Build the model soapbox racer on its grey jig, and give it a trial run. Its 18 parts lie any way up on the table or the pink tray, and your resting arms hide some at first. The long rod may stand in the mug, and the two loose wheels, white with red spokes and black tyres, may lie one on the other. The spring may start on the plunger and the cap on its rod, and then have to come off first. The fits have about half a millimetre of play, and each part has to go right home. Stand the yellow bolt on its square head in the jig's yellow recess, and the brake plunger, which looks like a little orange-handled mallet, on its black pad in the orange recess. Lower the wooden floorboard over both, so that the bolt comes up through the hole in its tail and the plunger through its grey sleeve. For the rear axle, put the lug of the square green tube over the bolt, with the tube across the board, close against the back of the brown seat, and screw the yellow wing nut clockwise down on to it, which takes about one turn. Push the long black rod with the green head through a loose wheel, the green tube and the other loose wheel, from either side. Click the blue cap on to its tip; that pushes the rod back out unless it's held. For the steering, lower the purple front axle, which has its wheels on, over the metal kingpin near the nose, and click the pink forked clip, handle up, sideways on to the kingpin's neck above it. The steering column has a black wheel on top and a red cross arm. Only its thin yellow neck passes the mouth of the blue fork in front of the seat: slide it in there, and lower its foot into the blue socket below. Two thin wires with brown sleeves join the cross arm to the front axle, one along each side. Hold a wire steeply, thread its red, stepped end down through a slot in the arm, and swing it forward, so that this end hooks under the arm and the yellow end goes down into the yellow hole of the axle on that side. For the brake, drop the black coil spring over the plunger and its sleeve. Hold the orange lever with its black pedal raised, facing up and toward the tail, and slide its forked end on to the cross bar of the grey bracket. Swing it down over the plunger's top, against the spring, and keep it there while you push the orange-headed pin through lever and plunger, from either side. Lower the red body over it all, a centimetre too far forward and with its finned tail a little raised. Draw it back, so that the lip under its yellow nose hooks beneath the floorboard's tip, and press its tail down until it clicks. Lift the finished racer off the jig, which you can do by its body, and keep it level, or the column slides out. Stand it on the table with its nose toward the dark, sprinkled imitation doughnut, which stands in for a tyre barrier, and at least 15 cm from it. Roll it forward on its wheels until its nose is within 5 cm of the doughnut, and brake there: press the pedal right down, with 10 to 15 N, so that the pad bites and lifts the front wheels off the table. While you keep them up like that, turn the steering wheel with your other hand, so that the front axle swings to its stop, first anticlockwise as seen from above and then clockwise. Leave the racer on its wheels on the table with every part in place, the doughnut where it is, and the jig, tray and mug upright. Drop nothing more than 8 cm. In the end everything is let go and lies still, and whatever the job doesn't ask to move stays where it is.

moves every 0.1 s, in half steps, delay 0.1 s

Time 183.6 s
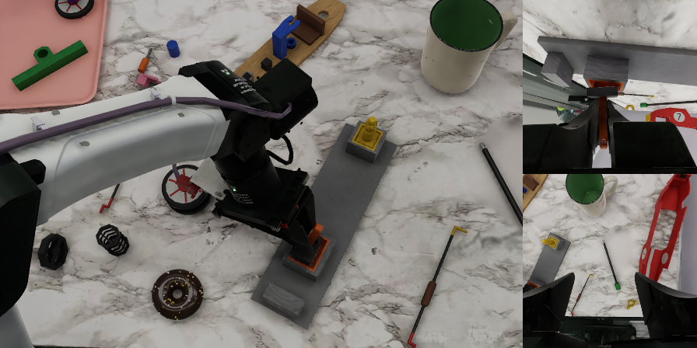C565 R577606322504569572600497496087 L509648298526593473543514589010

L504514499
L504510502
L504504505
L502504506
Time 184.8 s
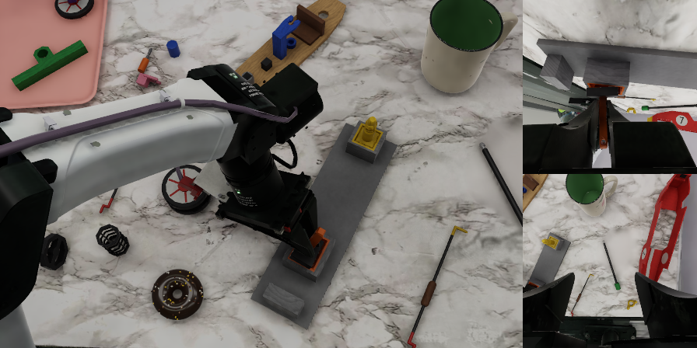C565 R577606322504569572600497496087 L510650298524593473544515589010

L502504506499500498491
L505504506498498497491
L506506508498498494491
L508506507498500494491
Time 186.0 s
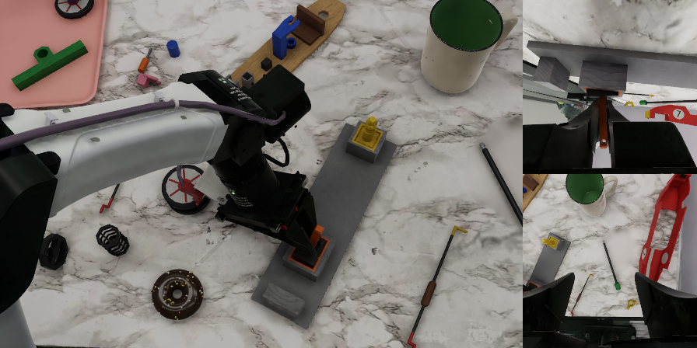C565 R577606322504569572600497496087 L510651298533590471543513589010

L504508505513502478491
L502506506512502479491
L501506504511502484491
L498508504510502487491
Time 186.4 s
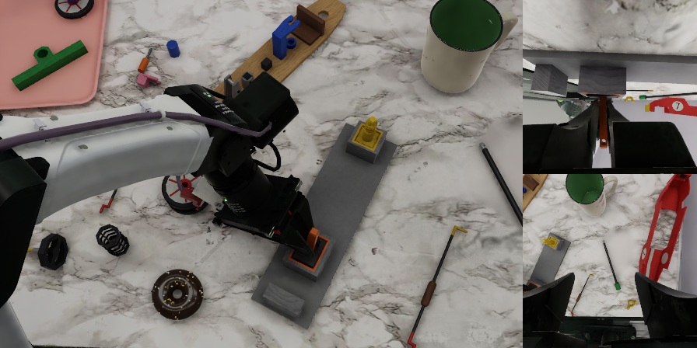C565 R577606322504569572600497496087 L509652298541587473544508590010

L498508504511502492491
L498508504510502493491
L498508504509502496491
L498508504509502496491
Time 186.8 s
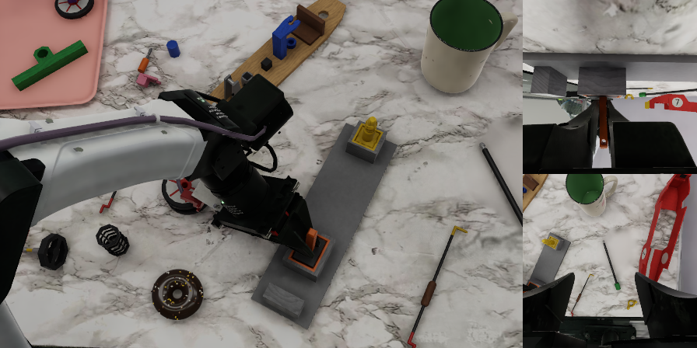C565 R577606322504569572600497496087 L509652298543586473544506590010

L498508504509502496491
L498508504509502496491
L498508504509502496491
L498508504508502497491
L498508504508502497491
L498508504508502497491
L498508504508502497491
L498508504508502497491
L498508504508502497491
L498508504508502497491
L498508504508502497491
R496504498500498503500 L498506504508502497491
R494508495498498507500 L498504504506502498491
R479520486492490516500 L500504503
R466532478486484525500 L500502500503502498491
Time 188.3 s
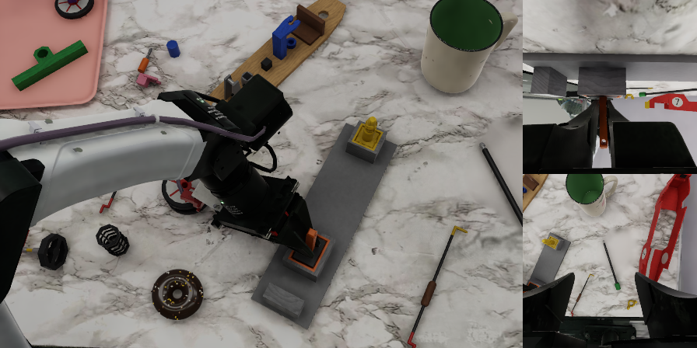C565 R577606322504569572600498497087 L509652298543586474544505590010

R444556462478474544500
R425574447471466557500 L502502499
R403592431461456572500 L502502499502502499514
R384594420457448583500 L500500500502502499509
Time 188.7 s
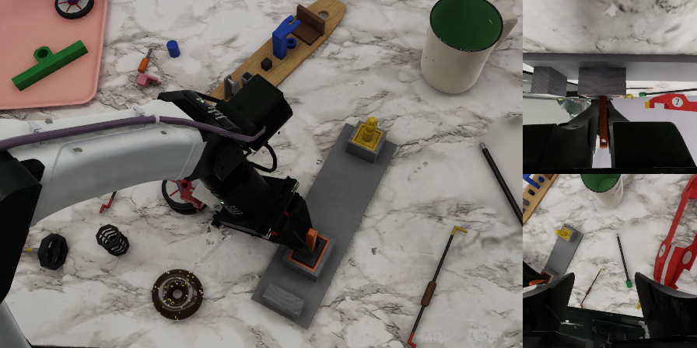C565 R572612319486573567599515504087 L509652298543586474544505590010

R372594414456442591500 L500500500502500499508
R368594412455440597500 L498494501
R368588409455440599500 L492488503
R371576409459442601500 L488480504
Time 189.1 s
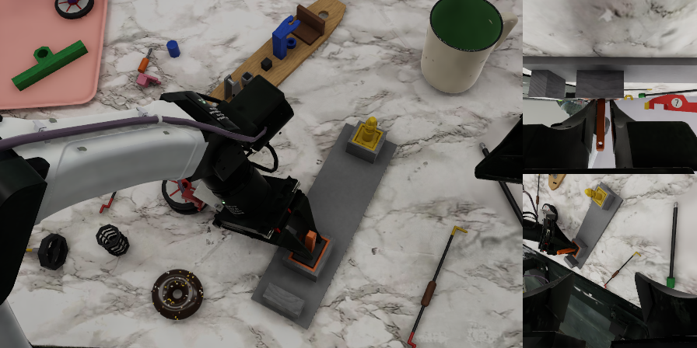C565 R557629308446572543584553516087 L509653299543586474544505590018

R381560419465448597500 L474468509
R391548429473454593500 L464456515
R407528443482462582500 L446448528
R423514455486470571500 L437442533
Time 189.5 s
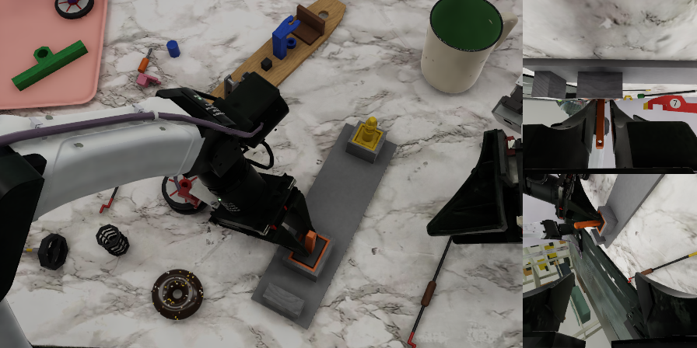C565 R542643296415551512552584515087 L507652300542587474543506590018

R447496470494482555500 L439442536508508497500
R462488476497490542500 L444448535512514496500
R474480482499496531500 L457454540520526497505
R482478483495498524500 L468458547529536498505
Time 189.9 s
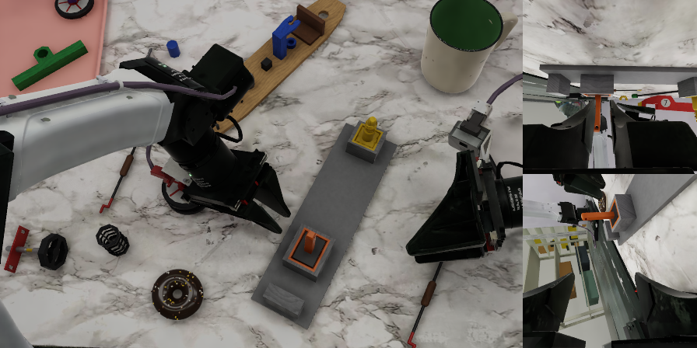C565 R535647293406533501533593516087 L499649308541588477543504590019

R485480484493500520500 L483460563541550501507
R487482482490500517500 L488472574550562507500
R487480482489500516500 L490480586558572511505
R487482482488500514500 L487482592564578515500
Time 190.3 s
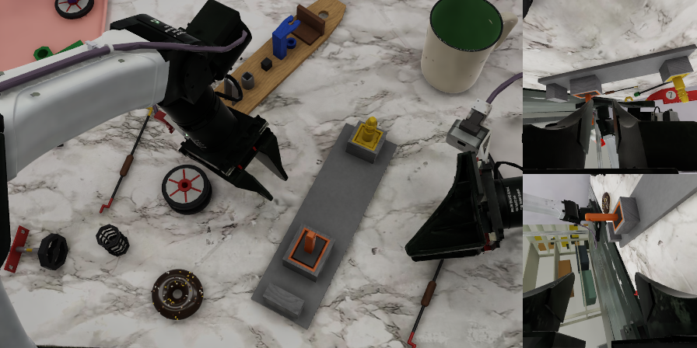C565 R535646293404530501529594520087 L498645318538592488560485579026

R490484483487500512500 L486478601570584517505
R492486486487502510500 L486478608573586517500
R496490491490502507500 L484478612576586518505
R498494494 L486476618578586517500
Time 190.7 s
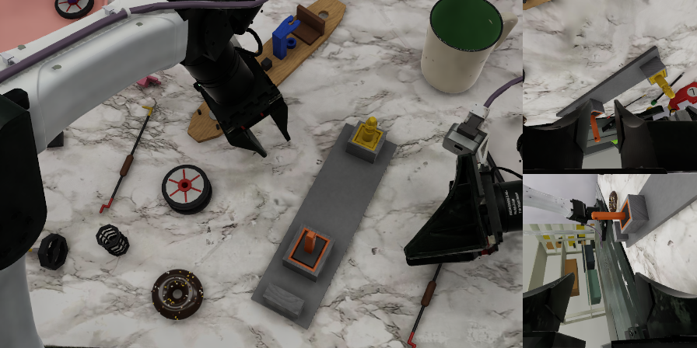C565 R533645292403525500524596516087 L497645331531595507584470545031

R499496498 L492474626582588516500
L497468635585588513500
L500464643587588512500
L504458645588586511500
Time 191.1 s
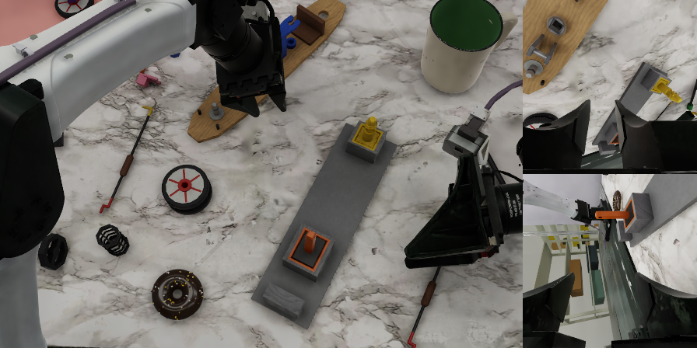C565 R533644291403523500522596514087 L494647344531591526595468498033

L509456641584582509500
L511452634582578508500
L515456619572568506500
L518460607562558503500
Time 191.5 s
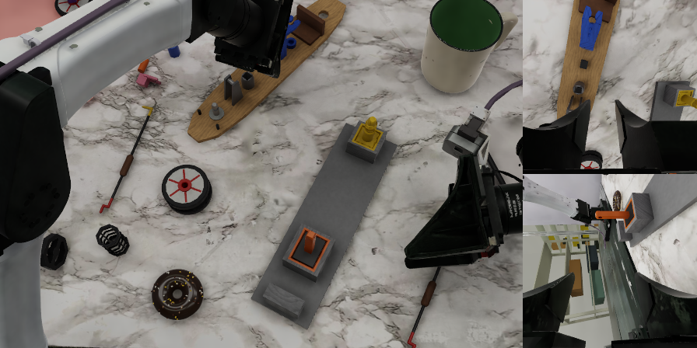C565 R533644291403523500522596514087 L491649360538583542588482456033

L526474588547544499500
L531486574536534495500
L535494559527524492500
L535498549521518492500
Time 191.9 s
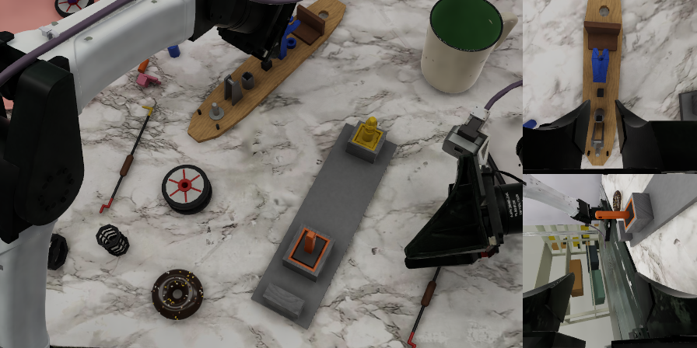C565 R533644291403523500523596514087 L491653371543577548579494439033

L531488541517514490500
L528478537516512491500
L525464529514510489500
L522458526514510489500
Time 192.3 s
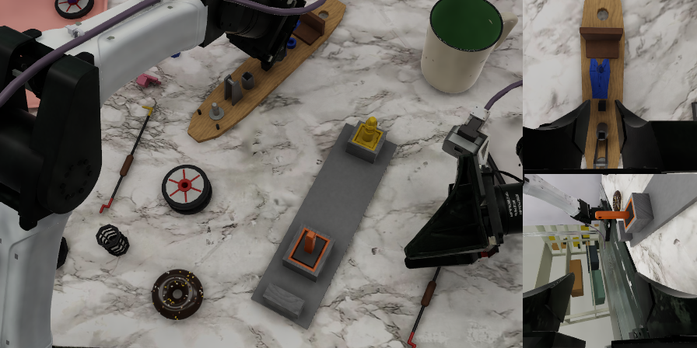C565 R533644291403523500523596514087 L493659375544576548577495436033

L518456521514508489500
L517458520513508490500
L516460518513508490500
L516462518511508492500
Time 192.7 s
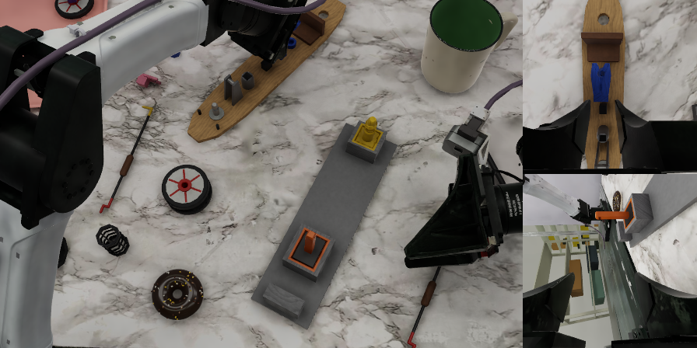C565 R533644291403523500523596514087 L494658375545575549577496436033

L515462516510508490500
L512468513510506493500
L505478506506504495500
L498488501
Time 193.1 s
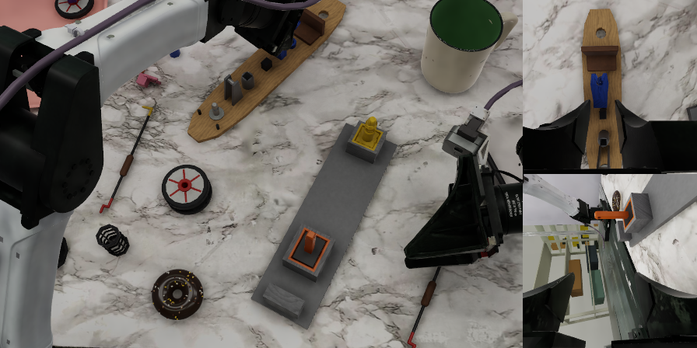C565 R533644291403523500523596514087 L496656377549571550574496433033

L496490501
L494492499
L496492498
L498492497
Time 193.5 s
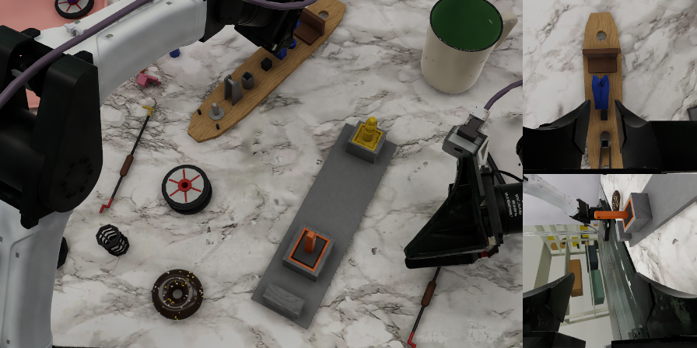C565 R533644291403523500523596514087 L496655378550571550574496433033

L499492496
L498494497
L498494497
L498494497
L499498496
L498504497
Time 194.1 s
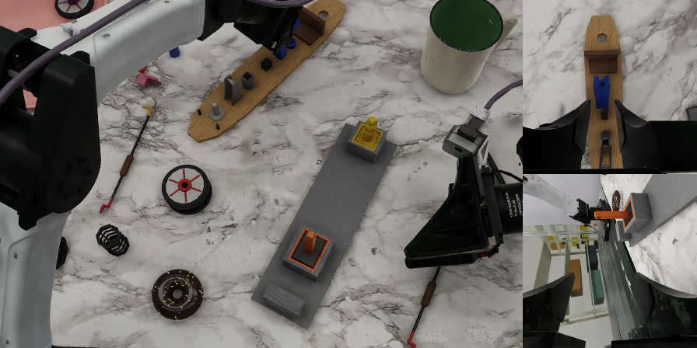C565 R533644291403523500523596514087 L496654378550570551574496433033

L498508494
L498512494
L498510497
L499506498
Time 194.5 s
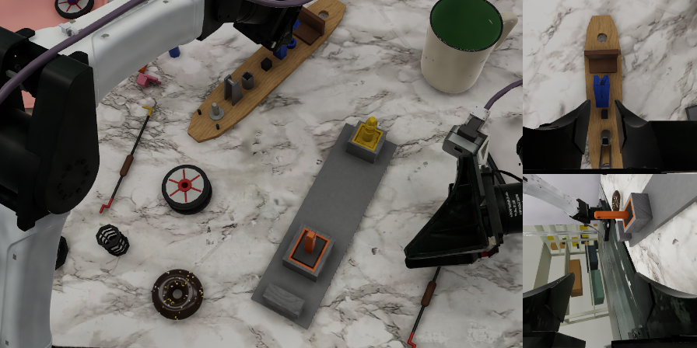C565 R533644291403523500523596514087 L496654378550570551574496433033

L497510502
L495516504498498501500
L496528508
L497538510
L497544512
L500550513
L501556512
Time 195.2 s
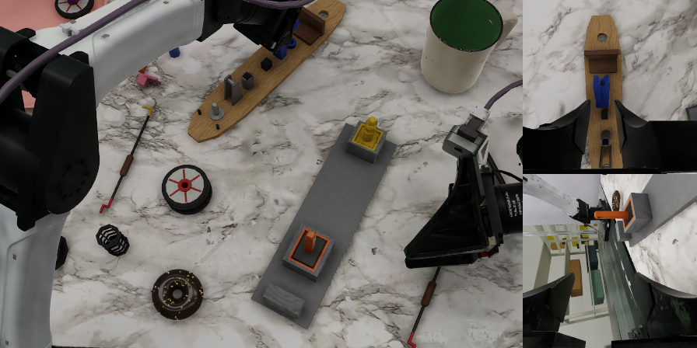C565 R533644291403523500523596514087 L496654378550570551574496433033

L502564509
L500568507494498502500
L502572506494498502500
L504572505494498502500
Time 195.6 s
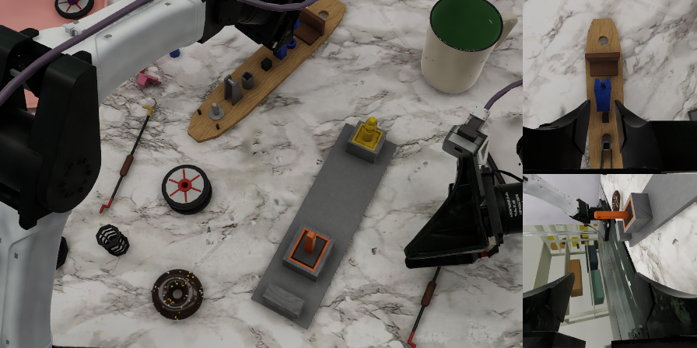C565 R533644291403523500523596514087 L496655379551569552574497433033

L504568505494498502500
L502564503494498502500
L500558503494498502500
L500554503494498502500
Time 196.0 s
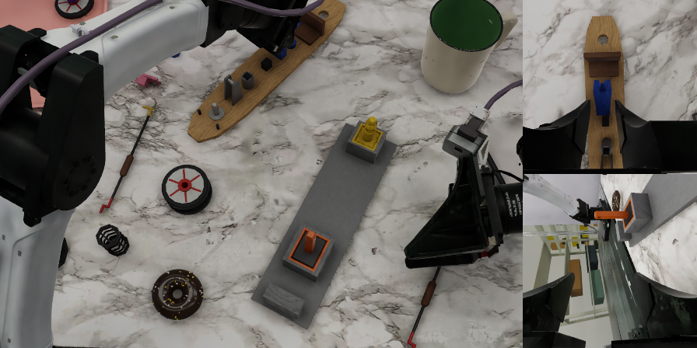C565 R533644291403523500523596514087 L496657380551569552574497433033

L501552502494498502500
L501552502492498503500
L500554500492498503500
L500548500494498502500
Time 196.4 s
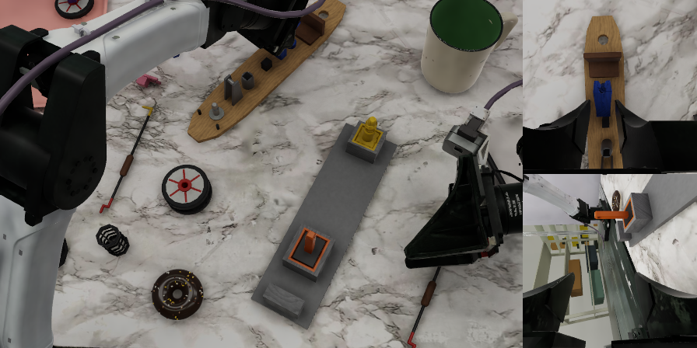C565 R533644291403523500523596514087 L497659380551569552574496433033

L500526503
L501500504
L502488506
L502490503
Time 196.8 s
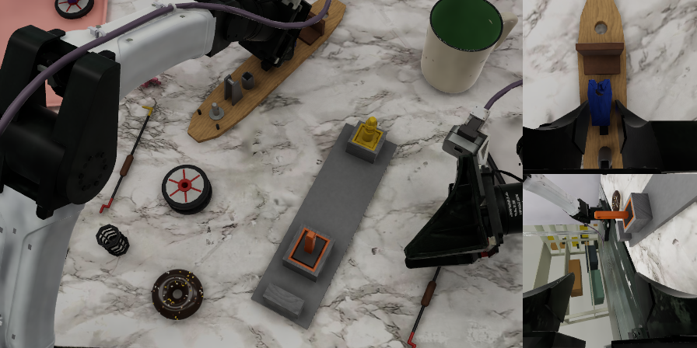C565 R533644291403523500523596514087 L496665379550571550574495433033

L500492500
L500492500
L497494500
L497494500
L499494498
L499494498
L499494498
L500494500
L500492500
L500492500
L500492500
L500492500
L500492500
L500492500
L500492500
L500492500
L500494500
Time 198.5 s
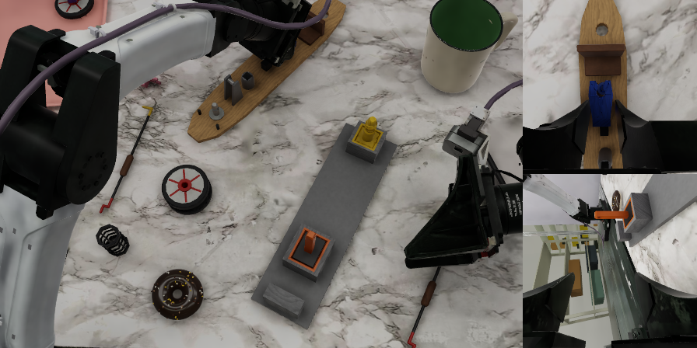C565 R533644291403523500523596514087 L497665380550571550574495433033

L500494500
hold
hold
L499504498498500501474
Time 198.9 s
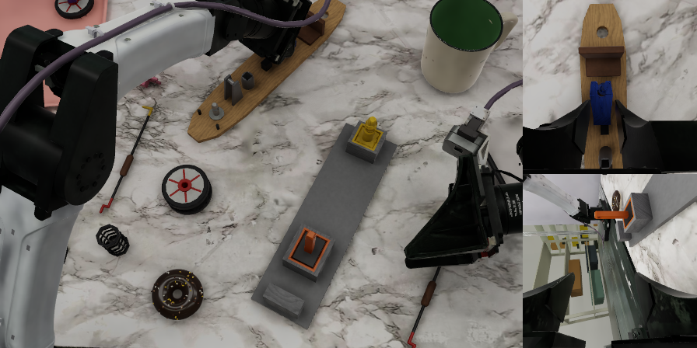C565 R533644291403523500523596514087 L497664380550570551574496433033

L499504498498500501474
L499504498498500501482
L499502498498500501489
L499502498498500501489
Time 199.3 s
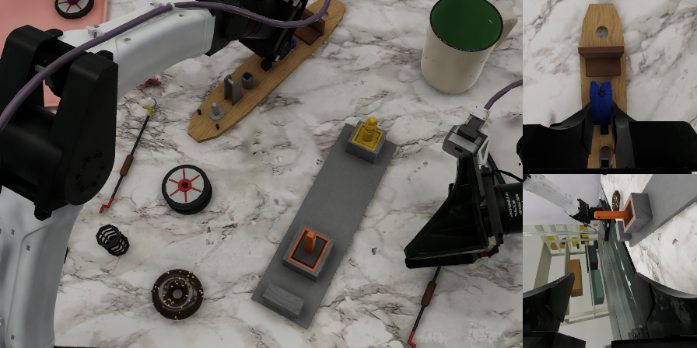C565 R533644291403523500523596514087 L497664380550570551574496433020

L500502500498500501489
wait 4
L500494500
L500488500
L502470499
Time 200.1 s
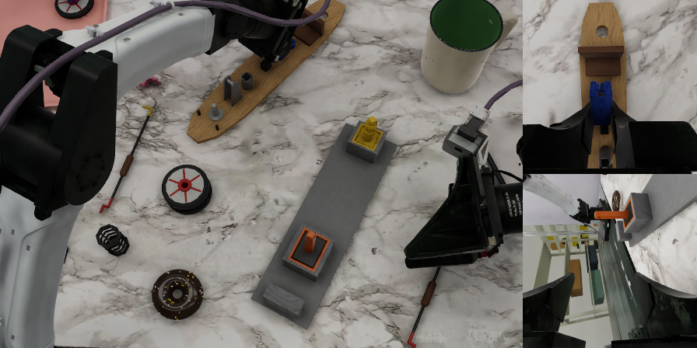C565 R533644291403523500523596514087 L496664379549571550574495433020

L503452500
L506426491
L509402486506498498490
L514372469509496496490
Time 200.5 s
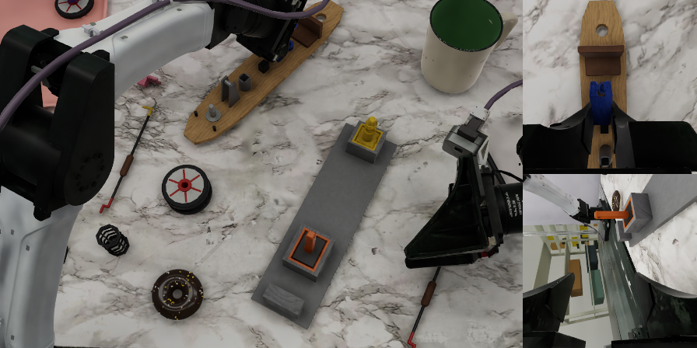C565 R533644291403523500523596514087 L495662377547574547575495434020

L526348458512496493490
L539334435513494490490
L543338415511492492490
L542374390507486492490
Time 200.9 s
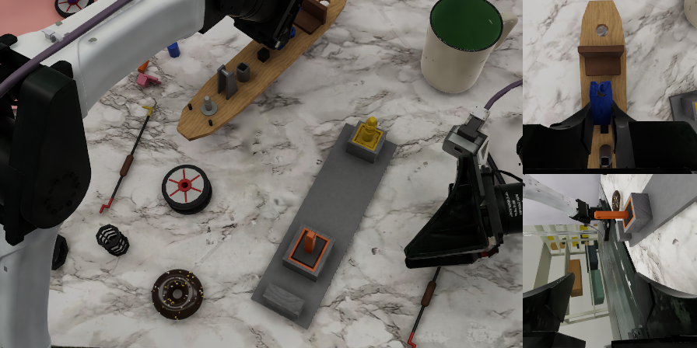C565 R533644291403523500523596514087 L497643370546573550576496435020

L537412369504482495490
L535462348499476496490
L538490341498472497490
L540498344501470494490
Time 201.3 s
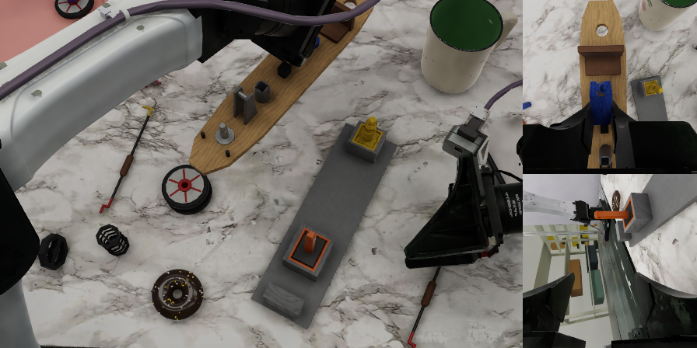C565 R533644291403523500523596514087 L504629348545572553578497438020

L542496353504468492490
L535494373506470491490
L529494393507470490490
L519504426507472492490
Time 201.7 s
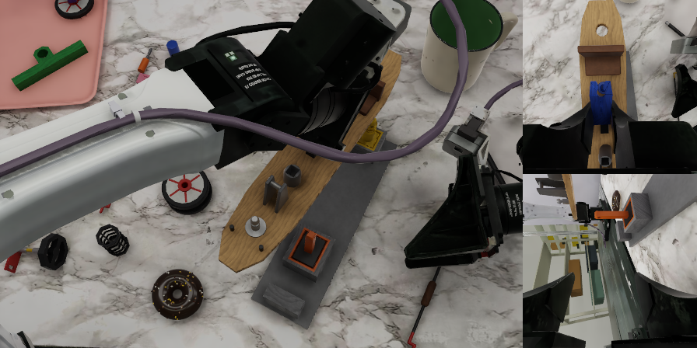C565 R533644291403523500523596514087 L512629321541573555582497443020

L511516449505476494490
L504528475505480494490
L498536491505484496490
L501528504505488494490
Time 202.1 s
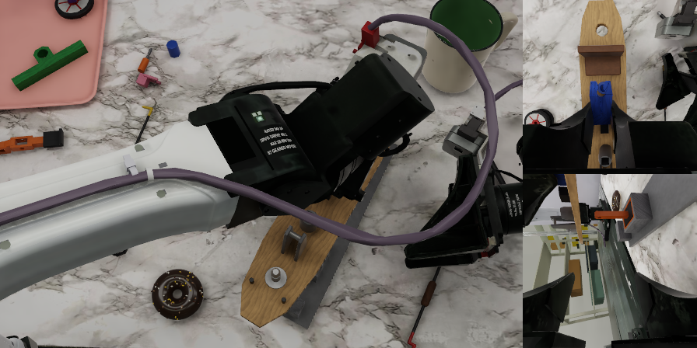C565 R533644291403523500523596514087 L514632311536574557586497449020

L510514510509490488490
L517504512509494488490
L518500511509494488490
L518494511509496488490
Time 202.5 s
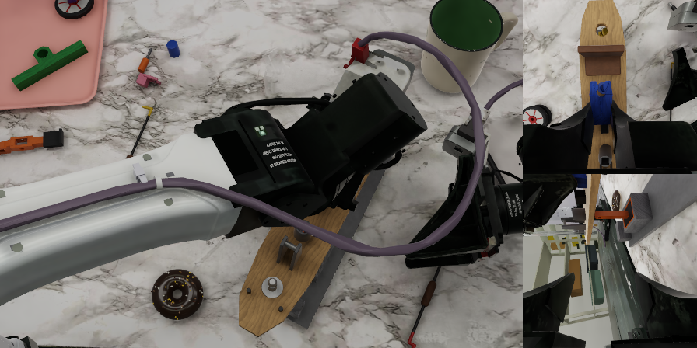C565 R533644291403523500523596514087 L512635310533574558588498452020

L517494510509496488490
L517494510508496491490
L516496508508496491490
L515496506507498492490
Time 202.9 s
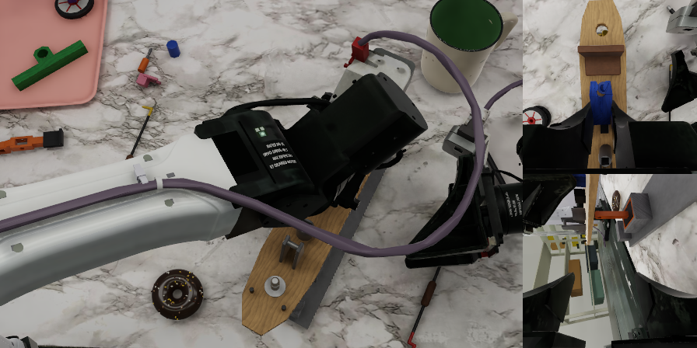C565 R533644291403523500523596514087 L513635311534573559588498452020

L512498506505498494490
L509496506504498495490
L505496504
hold
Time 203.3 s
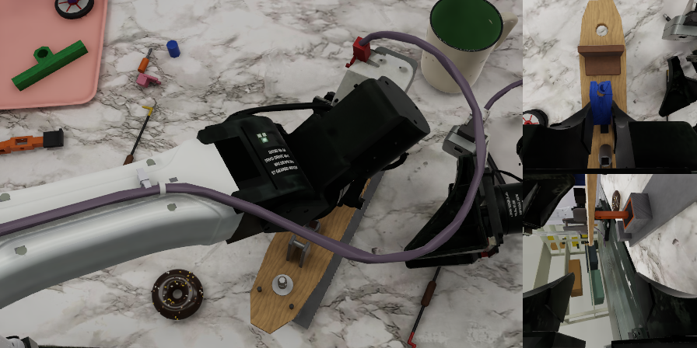C565 R533644291403523500523596514087 L515635311535571561588496453020

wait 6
L497502500
L496502501
L496502501
L495502504497500502490
